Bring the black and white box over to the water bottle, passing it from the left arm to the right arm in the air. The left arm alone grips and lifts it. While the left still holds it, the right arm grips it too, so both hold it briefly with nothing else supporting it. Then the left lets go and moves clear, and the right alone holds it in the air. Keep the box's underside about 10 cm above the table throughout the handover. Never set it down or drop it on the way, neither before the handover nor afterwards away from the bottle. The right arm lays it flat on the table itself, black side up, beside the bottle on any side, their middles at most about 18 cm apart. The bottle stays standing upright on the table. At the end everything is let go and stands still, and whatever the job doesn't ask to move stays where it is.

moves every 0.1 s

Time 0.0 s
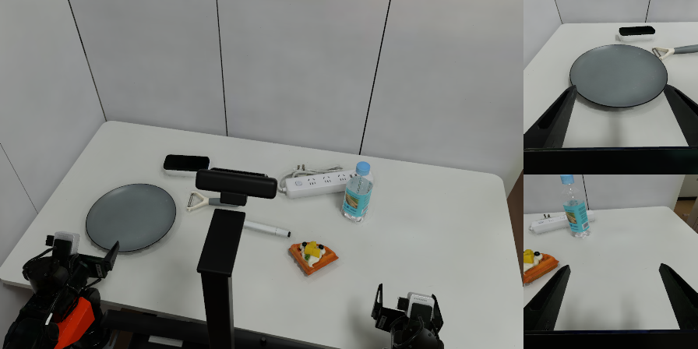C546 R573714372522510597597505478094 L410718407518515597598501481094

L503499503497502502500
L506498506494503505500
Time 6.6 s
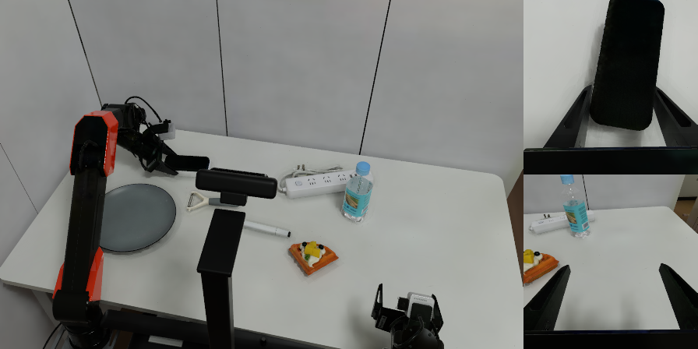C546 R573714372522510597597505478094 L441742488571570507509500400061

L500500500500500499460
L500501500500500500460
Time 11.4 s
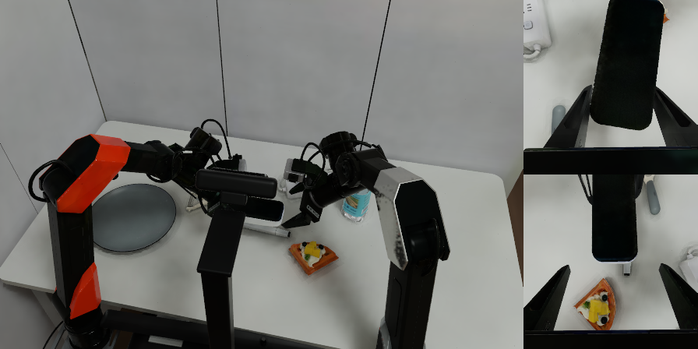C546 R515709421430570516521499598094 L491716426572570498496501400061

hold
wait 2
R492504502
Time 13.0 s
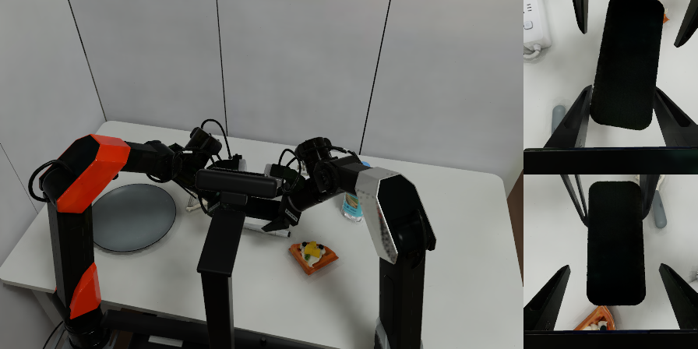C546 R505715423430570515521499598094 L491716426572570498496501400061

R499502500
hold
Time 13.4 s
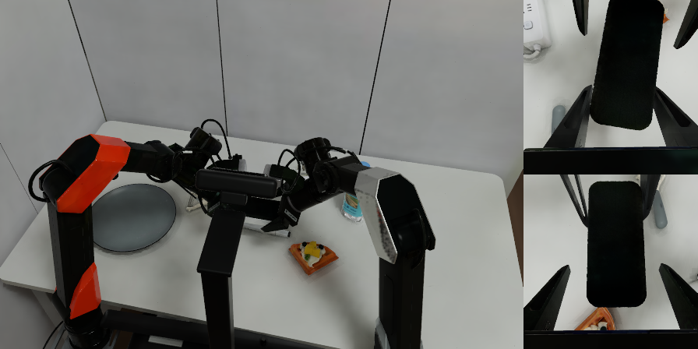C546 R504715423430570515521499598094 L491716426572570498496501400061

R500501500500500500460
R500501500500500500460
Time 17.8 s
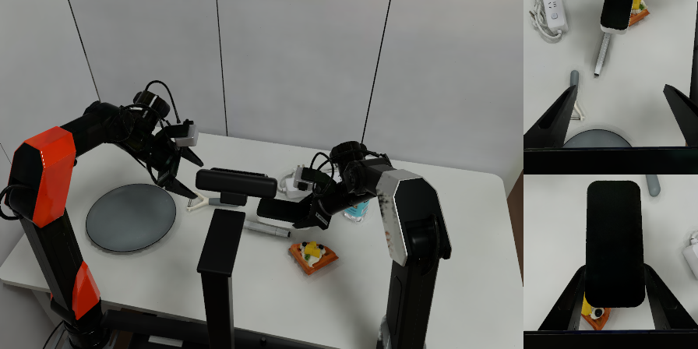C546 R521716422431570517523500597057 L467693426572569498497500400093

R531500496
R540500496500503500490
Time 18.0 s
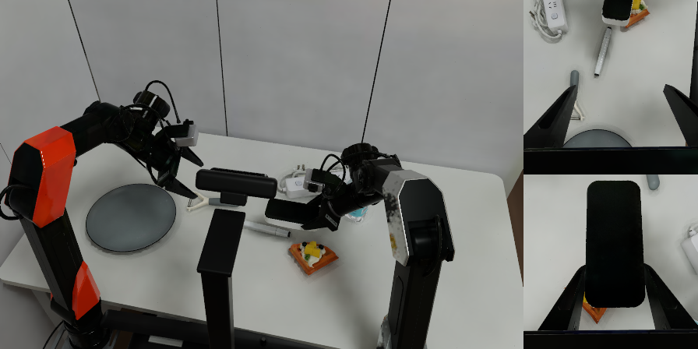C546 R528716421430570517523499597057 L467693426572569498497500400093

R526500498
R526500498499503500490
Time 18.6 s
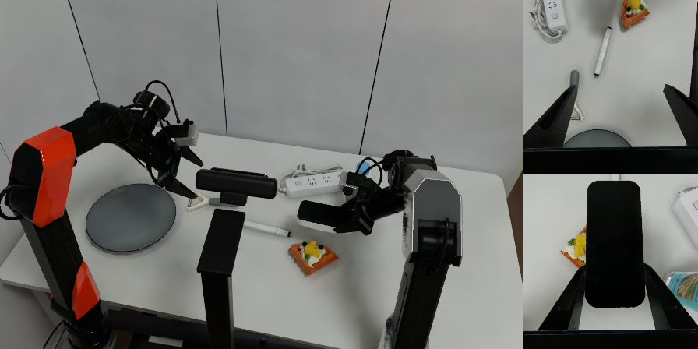C546 R545716419431570520527499596057 L467693426572569498497500400093

R530502497500502501490
R540504497499504500490
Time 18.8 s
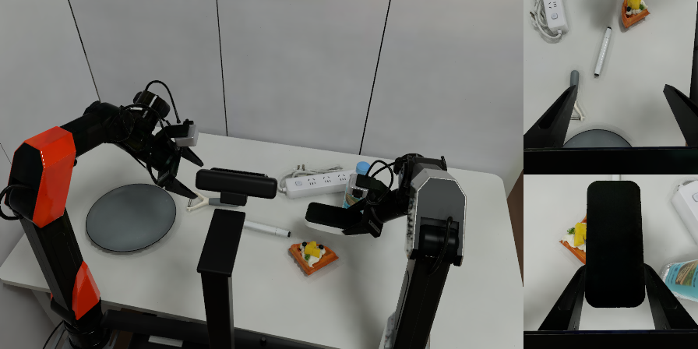C546 R551717418431570520527499596057 L467693426572569498497500400093

R526503499500503500490
R526504499500503501490
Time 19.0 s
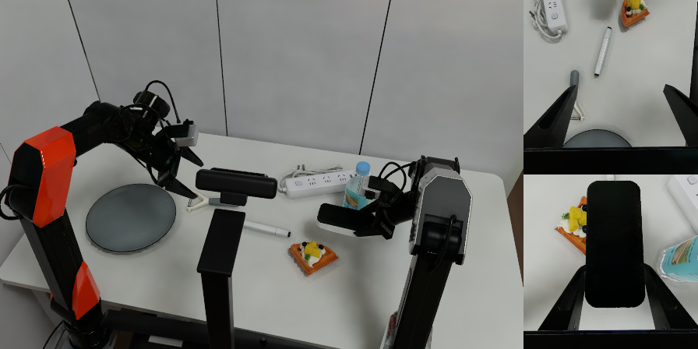C546 R556718418432570521529499596057 L467693426572569498497500400093

R530506498500502501490
R538508498499505500490
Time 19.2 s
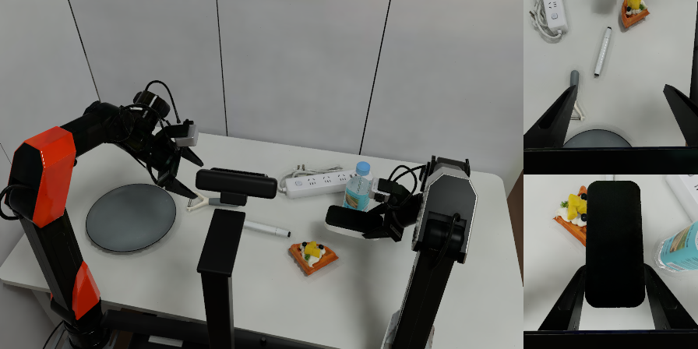C546 R562719417432570522529499596057 L467693426572569498497500400093

R525506499499504500490
R520507499499503501490
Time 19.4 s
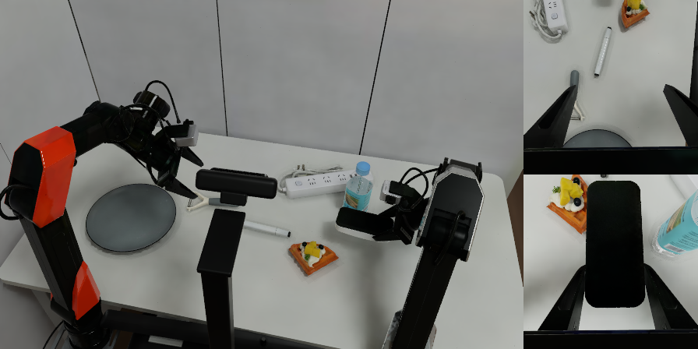C546 R567721416432570523532499595057 L467693426572569498497500400093

R518509498500502500490
R520511499500504500490
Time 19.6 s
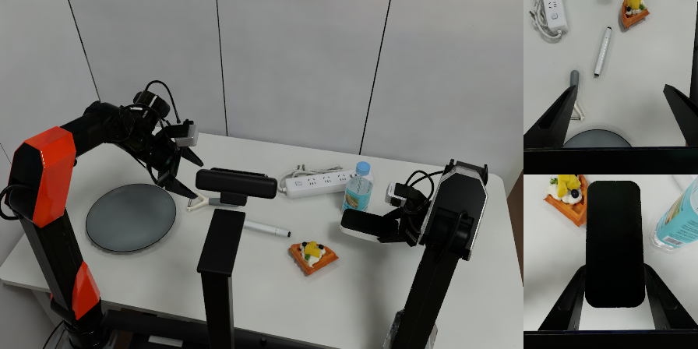C546 R570722416433570524533499594057 L467693426572569498497500400093

R516510499
R513508499
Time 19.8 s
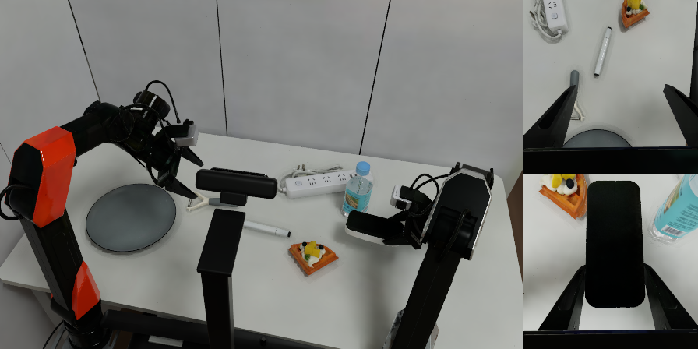C546 R573724416433570525534499594057 L467693426572569498497500400093

R508508499499502501490
R505508499
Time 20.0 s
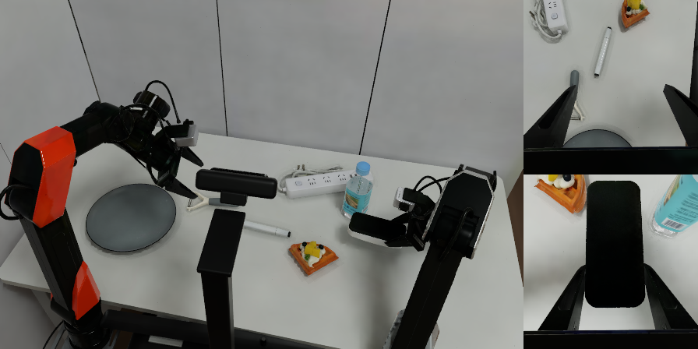C546 R574725416433570525535499594057 L467693426572569498497500400093

R503508499
R503508500500501500490
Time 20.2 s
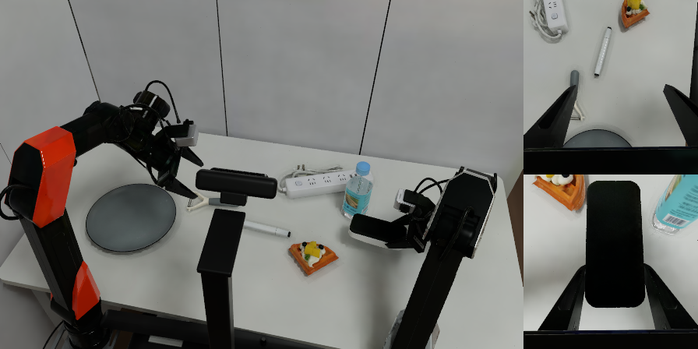C546 R575727416433570526536500593057 L467693426572569498497500400093

R503508500
R502507499500502500490
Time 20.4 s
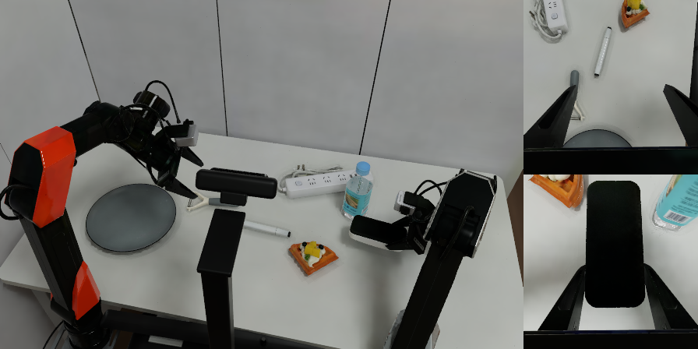C546 R575728416433570526536500593057 L467693426572569498497500400093

R502504499
hold
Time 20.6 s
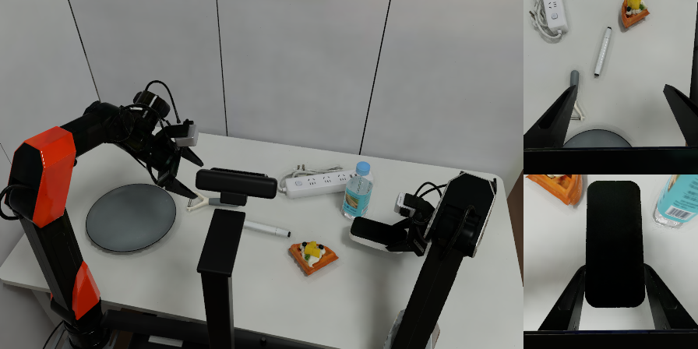C546 R576729416434570526537500593057 L467693426572569498497500400093

hold
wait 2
R500507500
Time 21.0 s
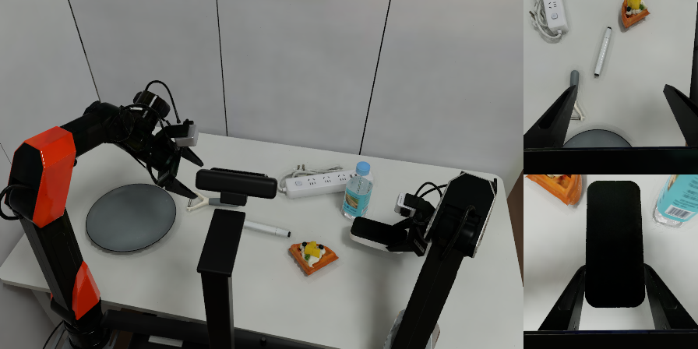C546 R576729416434570527537499593057 L467693426572569498497500400093

R500514500
R499518500
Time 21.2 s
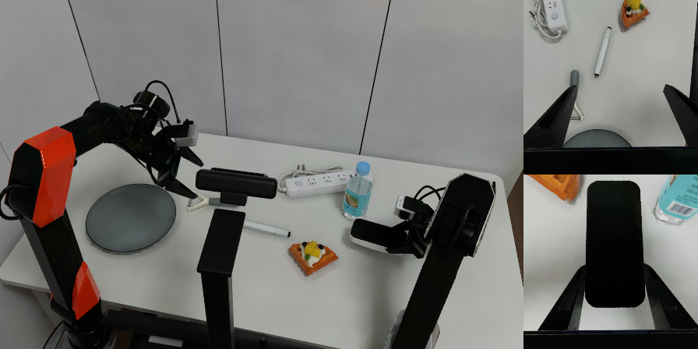C546 R576732416434570527537499593057 L467693426572569498497500400093

R499517499
R499514499
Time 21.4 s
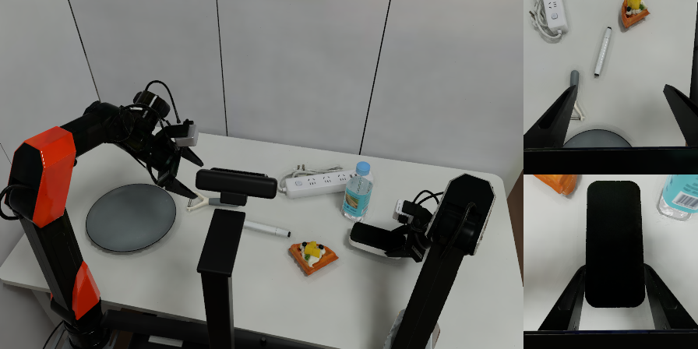C546 R576735416434570527537499593057 L467693426572569498497500400093

R499511500
R499510500
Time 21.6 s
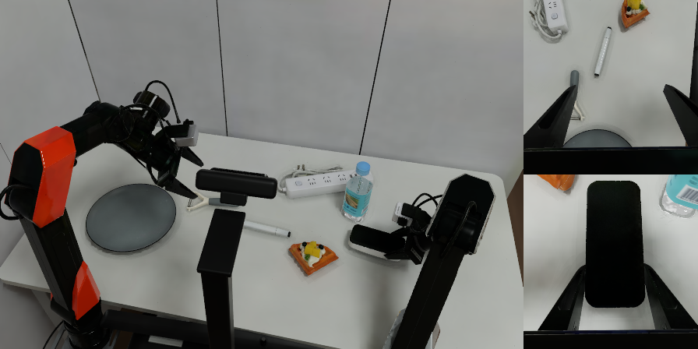C546 R576737416434570527537499593057 L467693426572569498497500400093

R499509500
R499506500
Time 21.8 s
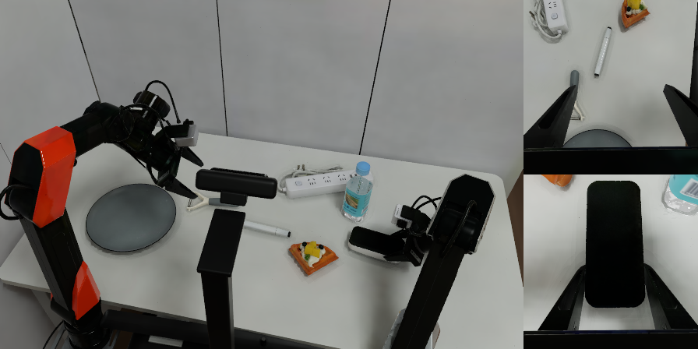C546 R576739416434570527537499593057 L467693426572569498497500400093

R499506500
R499507500
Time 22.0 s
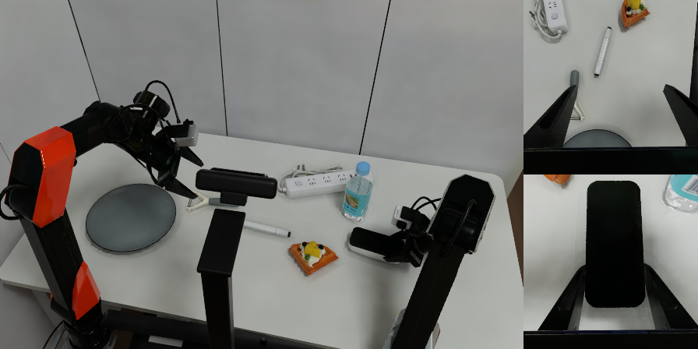C546 R576739416434570527537499593057 L467693426572569498497500400093

R499506499
R499503500
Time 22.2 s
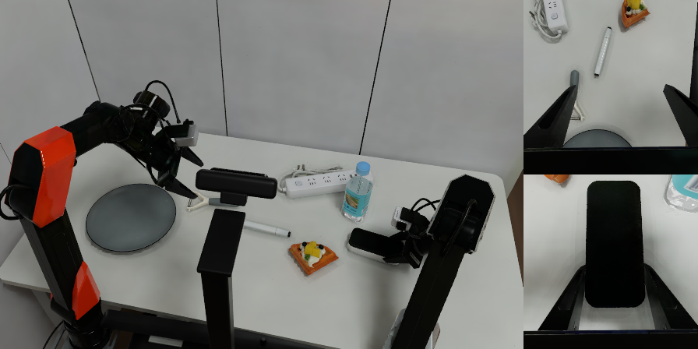C546 R576740416434570528538499593057 L467693426572569498497500400093

R500502500
hold
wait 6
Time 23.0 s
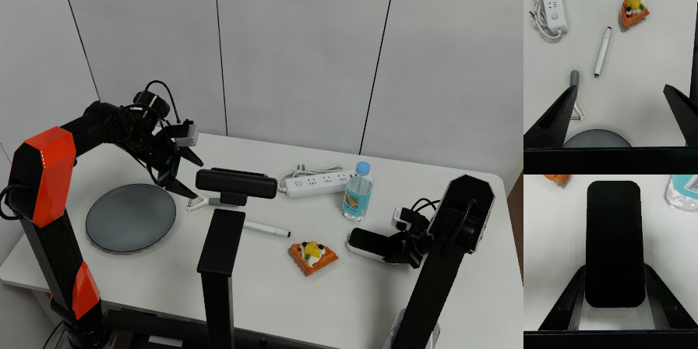C546 R576740416434569528538499593057 L467693426572569498497500400093

R500501500500499500538
R500501500500500500538
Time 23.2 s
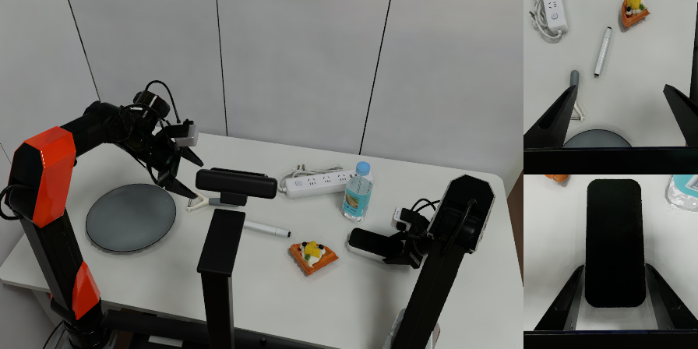C546 R576741416434570527537499593061 L467693426572569498497500400093

R500500500500500500532
R499497500500500500512
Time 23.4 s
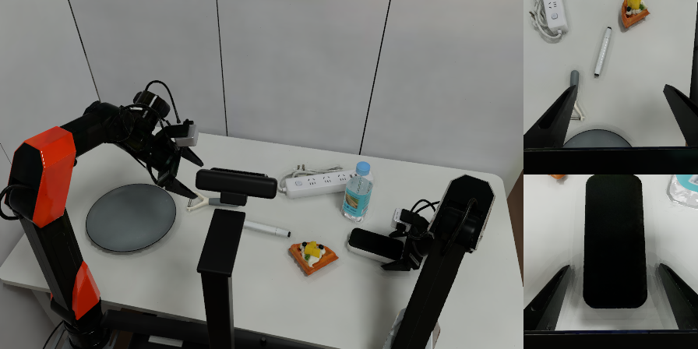C546 R576742416434570527537500593093 L467693426572569498497500400093

R499497500
R499498500
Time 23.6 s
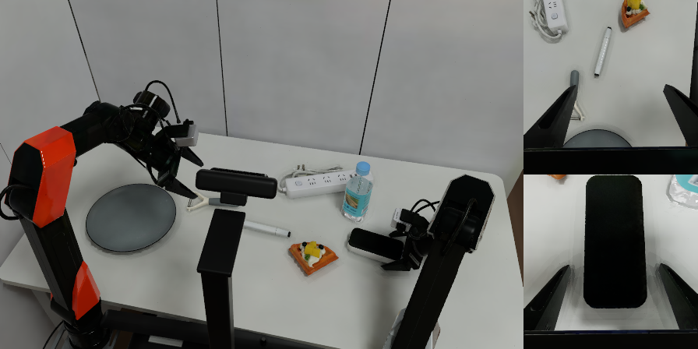C546 R576742416434570527537500593093 L467693426572569498497500400093

hold
R503491498
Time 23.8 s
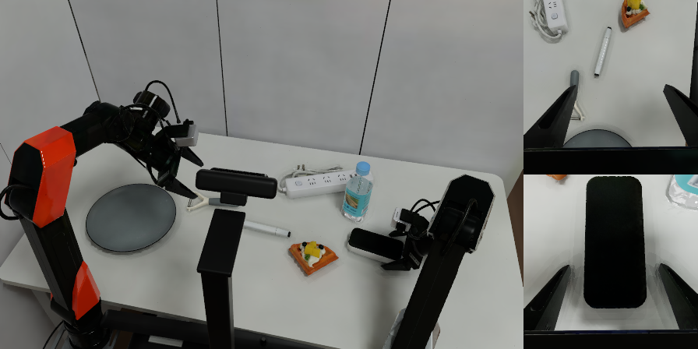C546 R576741415433570526537500593093 L467693426572569498497500400093

R506484497
R515473496
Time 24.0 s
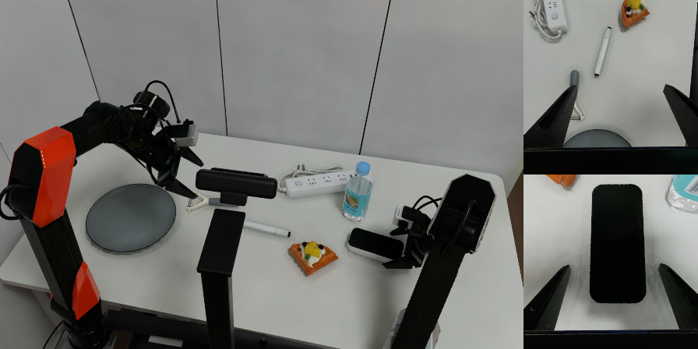C546 R577737414433569525536501593093 L467693426572569498497500400093

R521467494
R527465493
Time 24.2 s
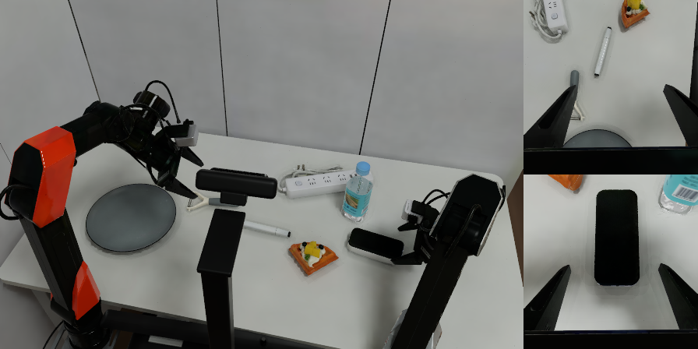C546 R581731413433569525536501593093 L467693426572569498497500400093

R529467492
R526475493
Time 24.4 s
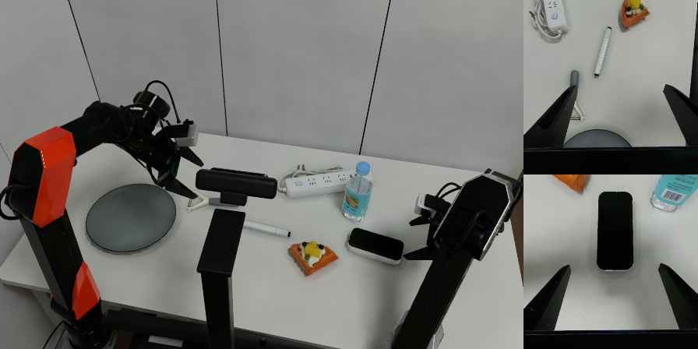C546 R585724411433570526536500593093 L467693426572569498497500400093

R521483495
R512492497
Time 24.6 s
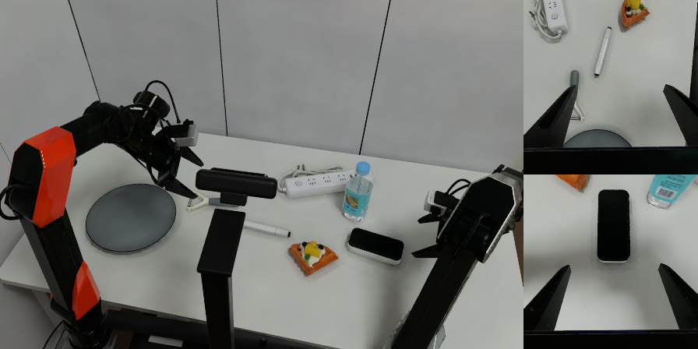C546 R589721410433570527537500593093 L467693426572569498497500400093

R506498499
hold
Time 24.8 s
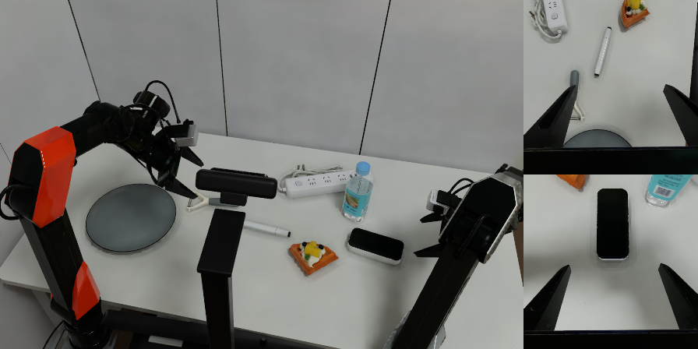C546 R589721410434570527537500593093 L467693426572569498497500400093

hold
hold
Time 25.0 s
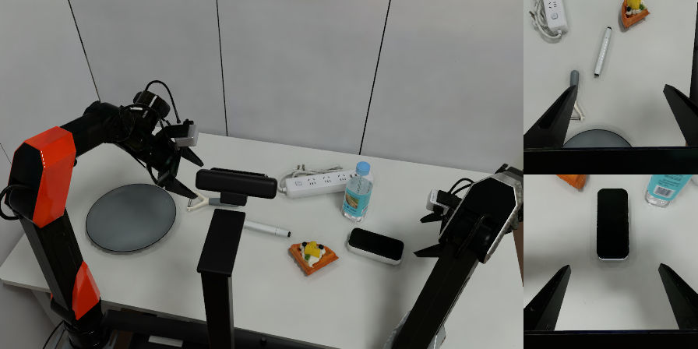C546 R589721410434570527537500593093 L467693426572569498497500400093

hold
hold
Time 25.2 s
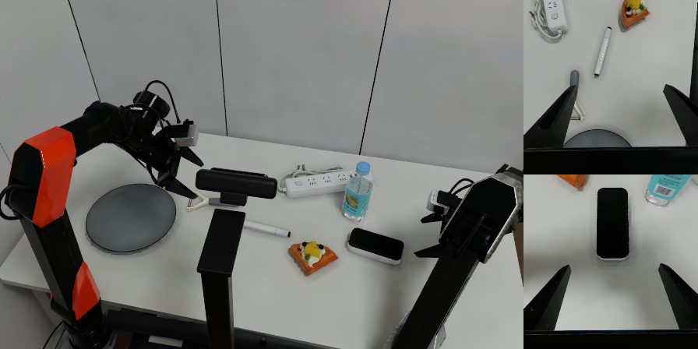C546 R590721410434570527537500593093 L467693426572569498497500400093

hold
hold
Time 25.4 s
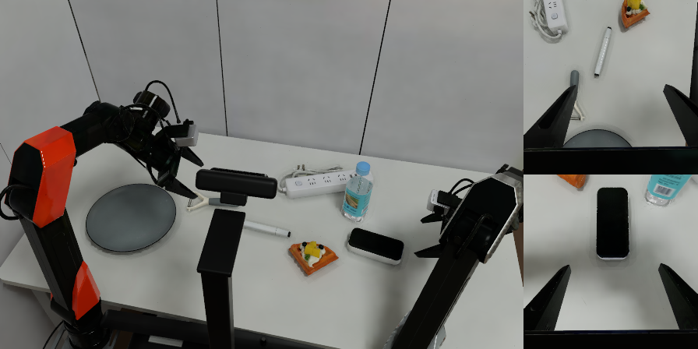C546 R590721410434570527537500593093 L467693426572569498497500400093

hold
hold
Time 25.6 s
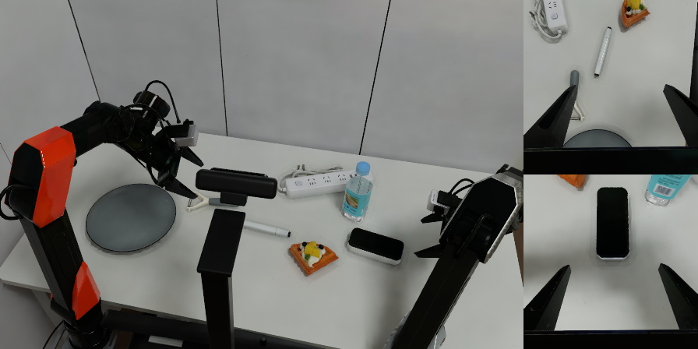C546 R590721410434570527537500593093 L467693426572569498497500400093

hold
hold
